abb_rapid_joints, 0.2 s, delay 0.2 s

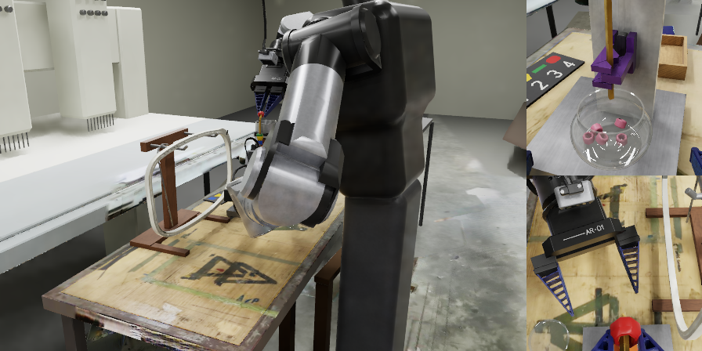R joints -87 -86 76 -117 38 -52 23, 297 -64 284, -14 76 -63, 99 17 -1, 16. L joints 8 50 -39 -118 -44 -14 26, 254 23 92, 47 -86 -21, -88 -48 0, 95. Camera -344 993 497, 49 -82 -30, -86 -52 0
T_ROB_R: MoveAbsJ [-87.0,-85.7,75.8,-116.6,38.1,-52.0,23.0], vmax, fine, tool0;
T_ROB_R: g_MoveTo 15.8;
T_ROB_L: MoveAbsJ [8.1,50.0,-39.2,-117.6,-44.3,-14.1,25.8], vmax, fine, tool0;
T_ROB_L: g_MoveTo 95.5;

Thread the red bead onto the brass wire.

T_ROB_R: MoveAbsJ [-96.8,-82.5,78.5,-118.9,47.7,-54.8,37.5], vmax, fine, tool0;
T_ROB_R: g_MoveTo 13.1;
T_ROB_L: g_MoveTo 95.7;
